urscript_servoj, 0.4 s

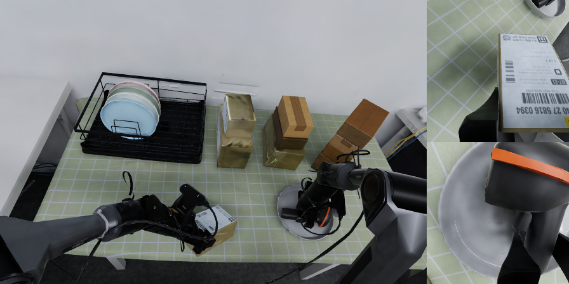R joints -17 111 -48 1 35 92, 264 -384 26, -2 0 -100, -93 36 2, 41. L joints -47 104 -53 -61 22 50, 211 -58 102, 4 -58 -82, -77 -54 34, 76. Camera 0 4 765, 60 -16 -79, -12 -99 11
servoj([-0.2936, 1.9303, -0.8419, 0.0137, 0.6195, 1.6097]) # right
rq_move(151) # right
servoj([-0.8232, 1.8211, -0.9324, -1.0656, 0.3910, 0.8794]) # left
rq_move(61) # left

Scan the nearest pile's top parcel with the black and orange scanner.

servoj([-0.2814, 1.8245, -0.8687, -0.0015, 0.7369, 1.5873]) # right
rq_move(255) # right
rq_move(164) # left
